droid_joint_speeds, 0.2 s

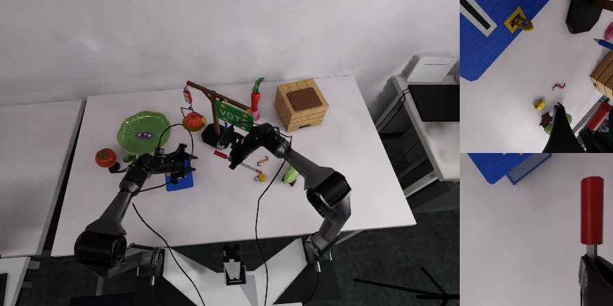R joints 32 100 -83 20 59 -34, 311 -20 169, 12 42 -90, 87 -48 -11, 3. L joints -10 76 -52 -43 44 -44, 301 128 181, 38 -56 -74, 70 -34 62, 39. Camera -148 1 1034, 49 -1 -87, -7 -100 -3

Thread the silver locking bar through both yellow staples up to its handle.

[0.11, 0.19, -0.14, 0.08, -0.02, -0.14, 1.00, 0.00, 0.00, 0.00, -0.01, 0.00, 0.00, 0.60]
